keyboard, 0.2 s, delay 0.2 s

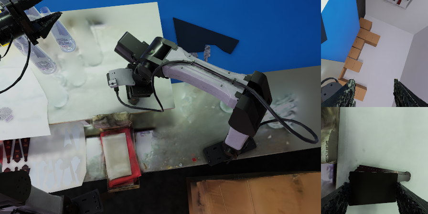R -79 691 272, -37 93 -5, -21 -3 98, 57. L -252 432 384, 73 13 67, -14 -93 33, 49. Camera 851, 2 96 29, 100 -2 0

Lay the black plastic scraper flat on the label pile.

R> x4
